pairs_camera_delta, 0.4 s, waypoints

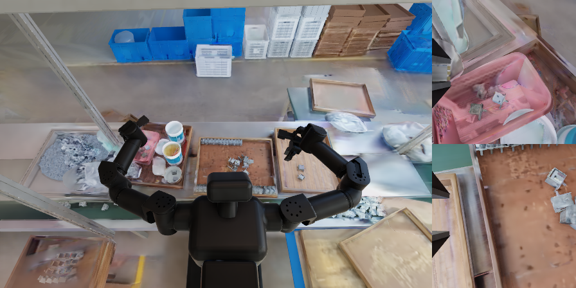R 422 73 1212, -22 63 75, 24 -71 66, 39. L -528 -34 1290, -29 21 93, 72 69 7, 22. Camera 1274, -2 -56 -83

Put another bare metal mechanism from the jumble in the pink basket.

R: position x=+0 y=+0 z=+0 grip=-1 | L: position x=-4 y=+81 z=+103 rotation rx=-3.6 ry=-7.5 rz=-5.8 grip=-12
